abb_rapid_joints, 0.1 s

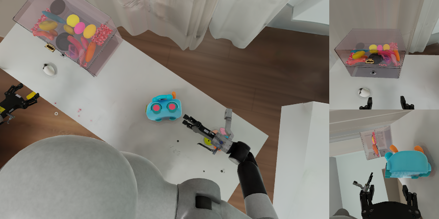R joints -39 52 -4 -93 103 46 42, 237 -206 149, 44 88 -16, -23 -6 -97, 69. L joints 52 26 -56 -119 -25 25 -58, 265 427 256, 75 -32 -57, -40 -92 0, 69. Camera 167 -120 1123, 11 1 -99, 12 -99 0
T_ROB_R: MoveAbsJ [-39.1,52.3,-4.0,-93.0,102.8,45.6,41.9], vmax, fine, tool0;
T_ROB_R: g_MoveTo 69.4;
T_ROB_L: MoveAbsJ [52.1,25.6,-56.0,-118.8,-24.9,24.9,-57.7], vmax, fine, tool0;
T_ROB_L: g_MoveTo 69.4;

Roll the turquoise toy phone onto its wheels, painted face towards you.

T_ROB_R: MoveAbsJ [-39.2,52.8,-4.9,-92.7,103.9,45.8,41.4], vmax, fine, tool0;
